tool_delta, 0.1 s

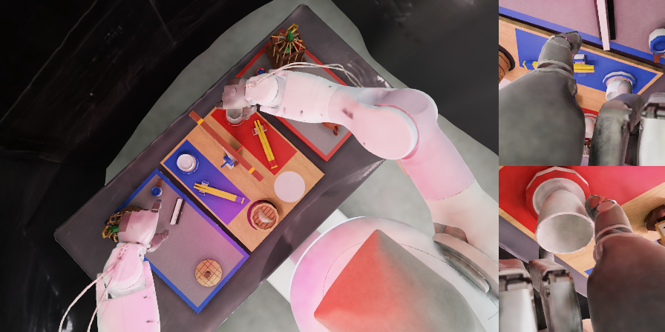R -44 935 261, 0 100 1, 89 0 -46, 57, tips -54 -61 201, -52 -130 202, -25 -78 96, -5 -80 91, 13 -87 81. L -260 859 -85, 0 100 0, -30 0 95, 62, tips -54 60 199, -54 133 199, -27 76 99, -5 79 94, 13 84 84. Camera 1010, 0 100 9, 100 0 0

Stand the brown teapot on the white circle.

R501500499500500500508t499502500i499497500 L500500500500500500501t500501500i500500500m500500500
